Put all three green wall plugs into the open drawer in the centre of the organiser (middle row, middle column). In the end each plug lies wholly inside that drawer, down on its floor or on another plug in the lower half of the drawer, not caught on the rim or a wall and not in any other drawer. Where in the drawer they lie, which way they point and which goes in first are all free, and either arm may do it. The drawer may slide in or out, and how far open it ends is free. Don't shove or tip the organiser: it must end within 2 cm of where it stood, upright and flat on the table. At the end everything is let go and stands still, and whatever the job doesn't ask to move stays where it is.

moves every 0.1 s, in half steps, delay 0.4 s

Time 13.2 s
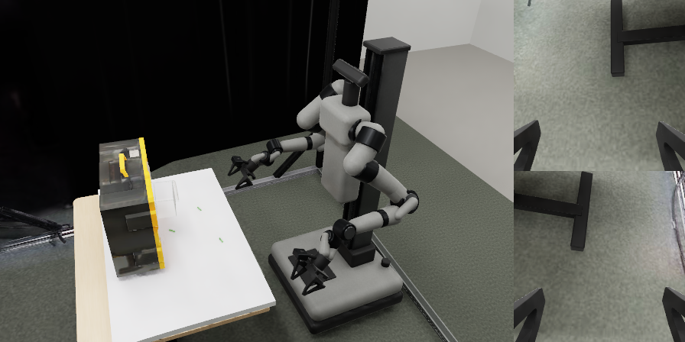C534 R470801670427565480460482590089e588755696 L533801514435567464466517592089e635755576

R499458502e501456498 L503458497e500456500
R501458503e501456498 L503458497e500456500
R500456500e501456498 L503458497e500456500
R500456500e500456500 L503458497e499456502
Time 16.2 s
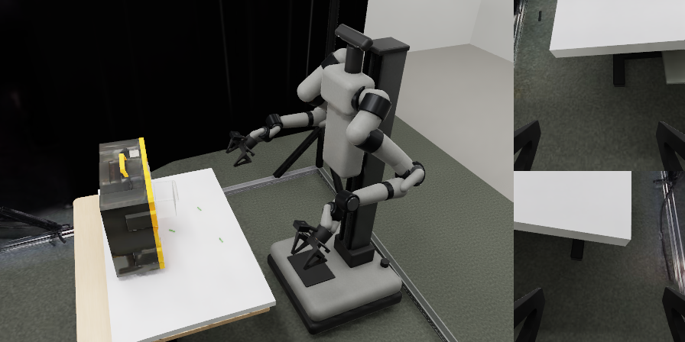C534 R468770669427565480460482590089e586724696 L531770513435567464466517592089e634725576

B519497500
B519497500
B519497500
B519497500
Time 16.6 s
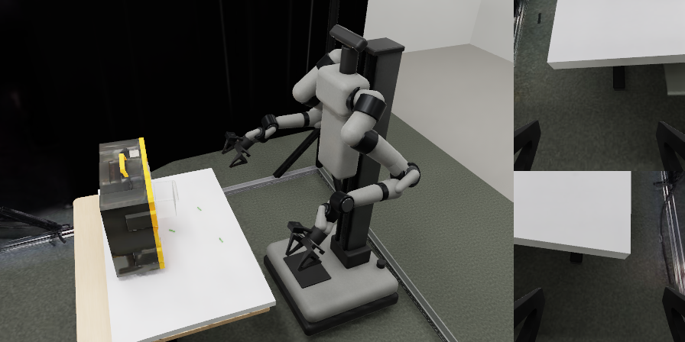C534 R464770667427565480460482590089e581724694 L527770512435567464466517592089e629725574

B520497500
B520497500
B520497500
B520497500
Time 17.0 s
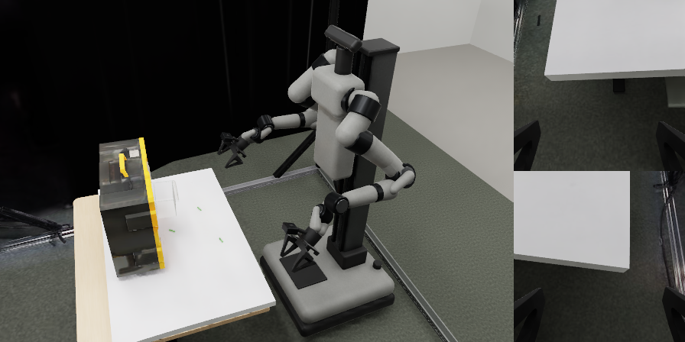C534 R459770666427565480460482590089e577724693 L522770510435567464466517592089e624725573

B520497500
B519497500
B519497500
B519497500
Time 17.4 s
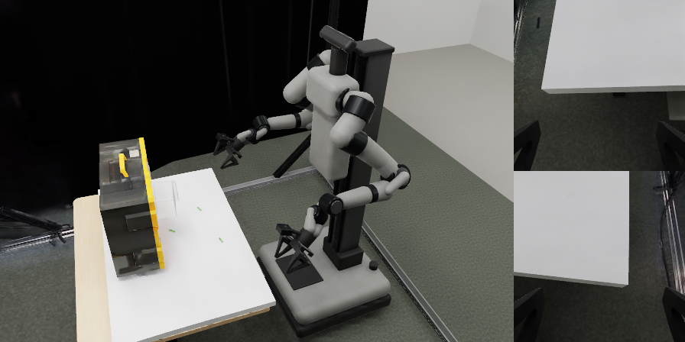C534 R454770665427565480460482590089e572724692 L517770509435567464466517592089e620725571

B519497500
B520497500
B520497500
B520497500
